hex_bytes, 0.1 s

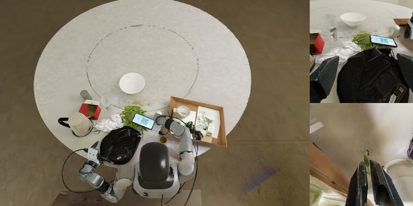R 63 1105 432, 24 96 16, -84 13 53, 6. L -282 965 250, 35 24 91, 94 -4 -35, 82. Camera 1140, 0 88 48, 100 0 0

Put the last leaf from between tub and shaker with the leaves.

86880777680C83B823FA7800800800800800800000
